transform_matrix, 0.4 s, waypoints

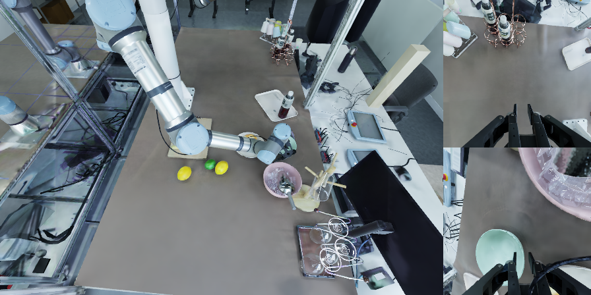R 714 -462 55, 19 33 -93, -85 -41 -32, 30. L 504 592 392, -1 -12 -99, 1 -99 12, 28. Camera 411 -1134 1001, -3 57 -82, 100 6 1
right matrix: 0.488 -0.852 0.189 0.714 -0.849 -0.413 0.328 -0.462 -0.202 -0.321 -0.925 0.055; gripper: 0.030
left matrix: 1.000 0.011 -0.012 0.504 0.010 -0.992 -0.123 0.592 -0.014 0.122 -0.992 0.392; gripper: 0.028

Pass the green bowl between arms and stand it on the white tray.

right matrix: 0.490 -0.851 0.188 0.713 -0.848 -0.415 0.330 -0.459 -0.203 -0.322 -0.925 0.053
left matrix: 1.000 0.011 -0.012 0.503 0.010 -0.992 -0.123 0.592 -0.014 0.123 -0.992 0.391
